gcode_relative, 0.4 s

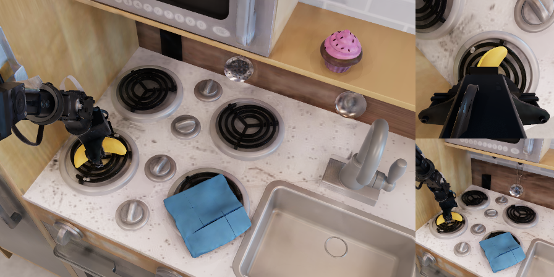R 361 129 45, 26 7 -96, -68 -70 -23, 24. Camera 33 -215 688, 53 23 -82, 40 -92 0

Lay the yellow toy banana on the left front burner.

G91 G1 X0.0 Y-0.1 Z0.2 A0.0 B0.0 C0.0 S45.2
